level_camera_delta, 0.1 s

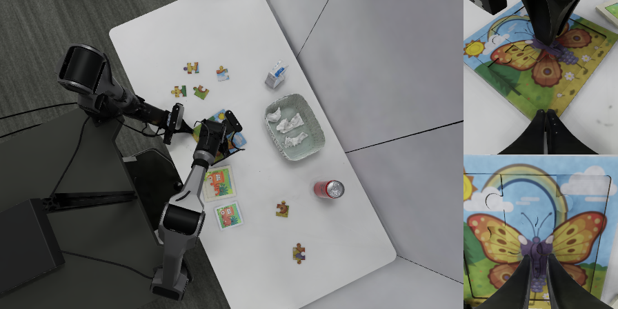R -46 1005 170, 3 100 7, 58 4 -81, 12. L -144 1013 203, 69 69 -20, -28 0 -96, 0. Camera 1032, 1 99 12, 100 -1 0

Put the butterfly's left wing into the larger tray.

R500493491521485492488 L512455503503504485541
